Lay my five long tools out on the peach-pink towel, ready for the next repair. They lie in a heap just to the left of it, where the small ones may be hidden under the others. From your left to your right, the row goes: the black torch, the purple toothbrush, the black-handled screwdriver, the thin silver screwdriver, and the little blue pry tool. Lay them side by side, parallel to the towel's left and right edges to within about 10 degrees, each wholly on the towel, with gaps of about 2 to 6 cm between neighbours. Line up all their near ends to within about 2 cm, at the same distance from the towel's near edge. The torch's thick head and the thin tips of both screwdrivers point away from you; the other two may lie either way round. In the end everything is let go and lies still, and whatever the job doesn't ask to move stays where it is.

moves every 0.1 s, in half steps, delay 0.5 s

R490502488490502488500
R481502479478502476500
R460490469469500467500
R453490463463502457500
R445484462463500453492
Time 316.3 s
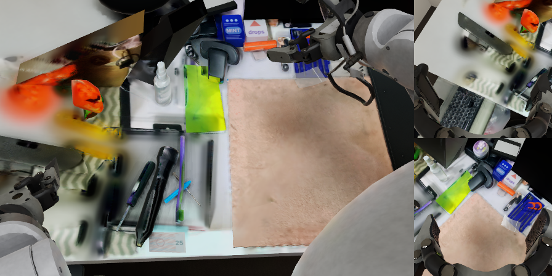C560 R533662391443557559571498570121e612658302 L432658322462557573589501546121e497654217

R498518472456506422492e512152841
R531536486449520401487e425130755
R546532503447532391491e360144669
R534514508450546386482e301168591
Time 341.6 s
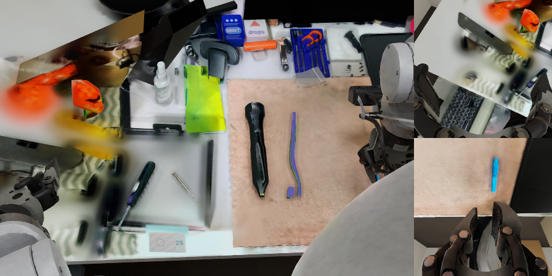C560 R566695342502599488600499508019e619580365 L432658322462557573589501546121e497654217

R373504504508468502500
R373506500505468503500e374496453
R373506500505470503500e376494443
R374504507508470502500
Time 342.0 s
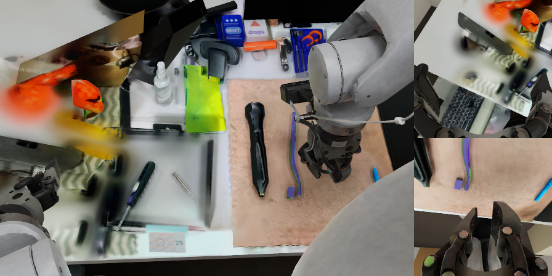C560 R538695344503600493595500532019e588576366 L432658322462557573589501546121e497654217

R377504504507474504500
R382506499504478504500
R403504497503484504500
R425504498504488502500e448524452
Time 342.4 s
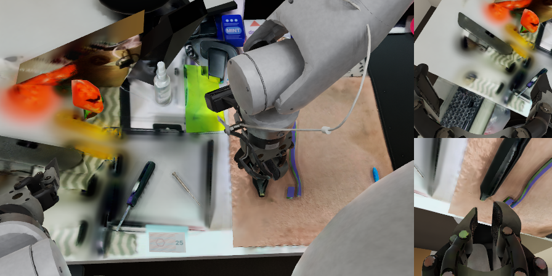C560 R516696344502600496587500549019e567577360 L432658322462557573589501546121e497654217

R462504499502494501500
R487502498
hold
hold
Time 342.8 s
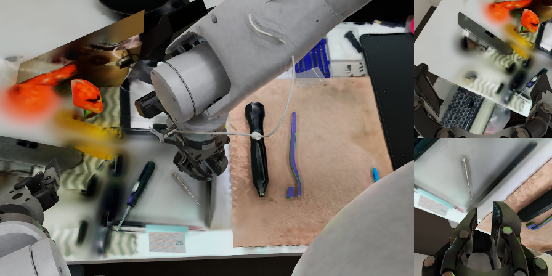C560 R492697345501600500578500562019e551580349 L432658322462557573589501546121e497654217

hold
hold
hold
hold
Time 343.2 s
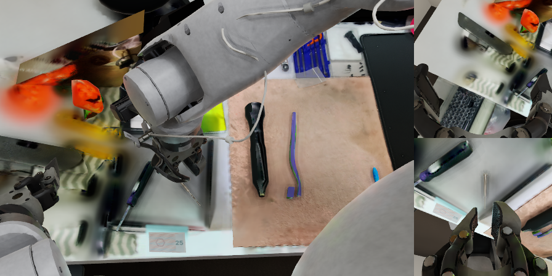C560 R488698345500600501577500564019e546585345 L432658322462557573589501546121e497654217

R501526498
R504554497
R508564493499502497500
R505560494
R502544496
R504530497
R501514498500500500481
R501506498500500500481e509514509
R504506496498500499491e509512509
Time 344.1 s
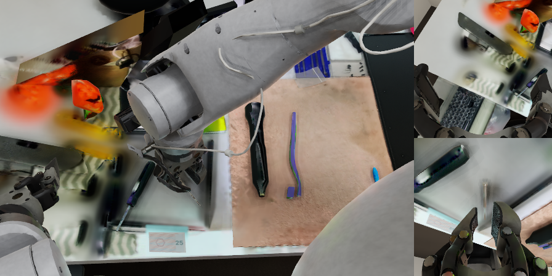C560 R489709345500600501578499563019e545591344 L432658322462557573589501546121e497654217

R504504493
R504490493
R504474493
R501448503
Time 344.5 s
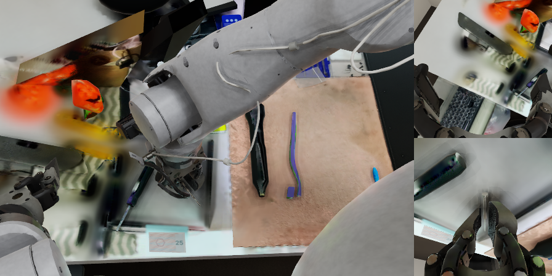C560 R489711345500600502577498564005e545594343 L432658322462557573589501546121e497654217

R496432507
R496430507
R498432504
R499458502
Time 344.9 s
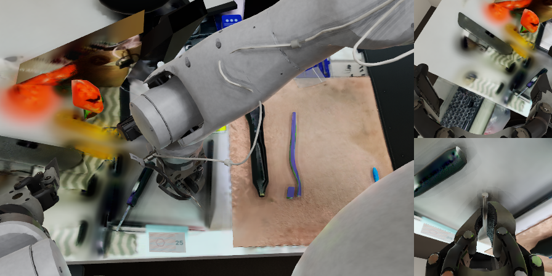C560 R490708344501600500578499563005e546591345 L432658322462557573589501546121e497654217

R496482503
hold
hold
R526498502500482500496
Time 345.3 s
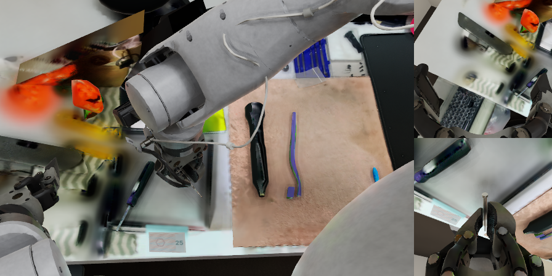C560 R490697344501600500578499563005e548584347 L432658322462557573589501546121e497654217

R555498503500464500496
R581498504501448498496
R589496506501438498496
R588496508501436498496
R583496508501434498496
